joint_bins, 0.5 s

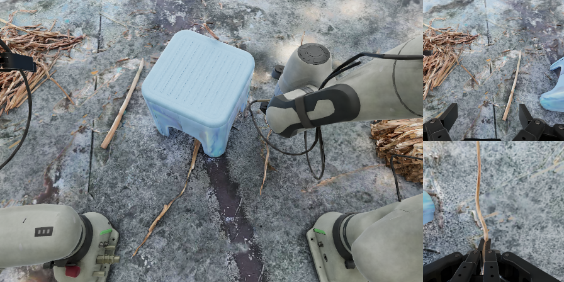R joints 29 3 -4 -155 3 158 39, 371 -213 64, 0 1 -100, -31 -95 -1, 5. L joints 6 -63 4 -161 1 126 7, 350 435 395, 48 0 -88, 0 -100 0, 88. Camera 3 0 877, 34 0 -94, 0 -100 0

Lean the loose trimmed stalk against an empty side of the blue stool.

128 112 128 128 124 111 131 0 128 128 128 128 128 128 128 255
